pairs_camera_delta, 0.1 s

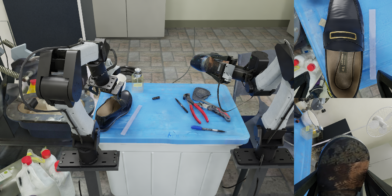R 267 -135 1049, -84 -33 43, 21 -93 -29, 65. L -159 -13 1025, 11 60 79, 93 21 -29, 97. Camera 702, 0 -82 -57

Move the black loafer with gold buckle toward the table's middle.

R: position x=-4 y=-18 z=-23 rotation rx=+7.6 ry=-1.2 rz=-0.5 grip=-40 | L: position x=+0 y=+0 z=+0 rotation rx=+0.0 ry=+0.0 rz=-0.2 grip=+1
